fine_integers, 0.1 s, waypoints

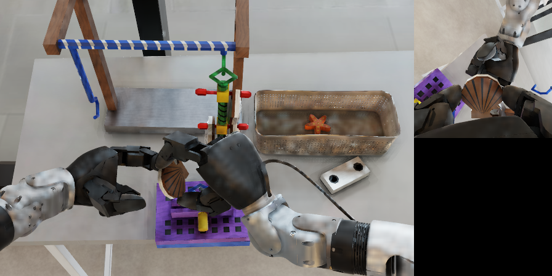R 288 77 154, 0 83 -56, 48 49 72, 46, tips -23 70 126, -21 125 118, -53 60 57. L 295 106 133, -26 -96 13, 88 -29 -39, 71, tips 7 41 129, 8 123 134, 42 40 58. Camera -3 -1 702, 55 5 -83, 6 -100 -2
28809,7668,15412,-6500,-25095,-13265,4637,-2265,7046,12558,-2141,12531,11752,-5334,5991,5653,29512,10626,13331,11340,13023,-17655,7087,708,4097,12885,775,12323,13367,4230,4041,5846

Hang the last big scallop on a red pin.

28903,7697,15400,-6440,-25063,-13326,0,-2265,7044,12557,-2149,12559,11755,-5330,5990,5639,29552,9154,14232,11343,13091,-17617,7721,694,4162,12890,745,12193,13371,4230,4041,5844
